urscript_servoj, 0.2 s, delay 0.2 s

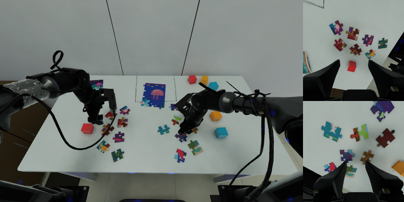R joints 28 100 -55 -2 46 -12, 268 -169 57, 1 -1 -100, 67 -74 2, 52. L joints -12 96 -66 -1 64 60, 303 231 126, -2 0 -100, -96 -27 2, 80. Camera 9 0 617, 60 1 -80, 0 -100 -1
servoj([0.4960, 1.7539, -0.9534, -0.0353, 0.7973, -0.2127]) # right
rq_move(121) # right
servoj([-0.2173, 1.6777, -1.1585, -0.0108, 1.1207, 1.0521]) # left
rq_move(50) # left

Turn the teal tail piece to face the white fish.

servoj([0.2993, 1.6121, -0.9328, 0.0008, 0.9288, -0.4337]) # right
rq_move(124) # right
servoj([-0.3877, 1.7367, -1.1960, -0.0057, 1.0863, 0.6466]) # left
rq_move(47) # left
